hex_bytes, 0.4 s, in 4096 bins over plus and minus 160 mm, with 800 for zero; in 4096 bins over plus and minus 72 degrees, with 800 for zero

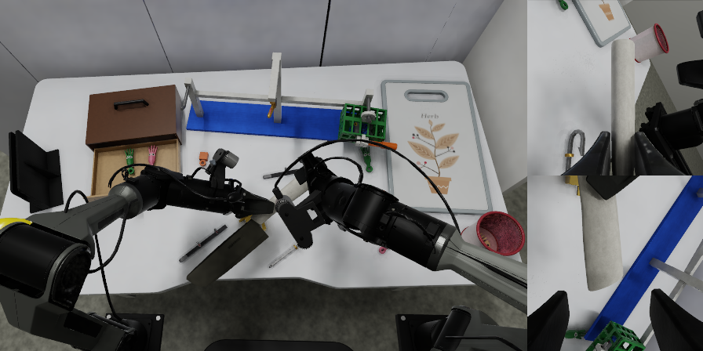R 57 639 251, -29 84 45, -50 -54 68, 55. L -26 696 238, 92 38 -5, 31 -81 -49, 16. Camera 844, -4 92 40, 100 4 0

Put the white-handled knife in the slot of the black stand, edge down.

5E465F6D57497FEAF16FF8A06FB48A9108727DDFFF
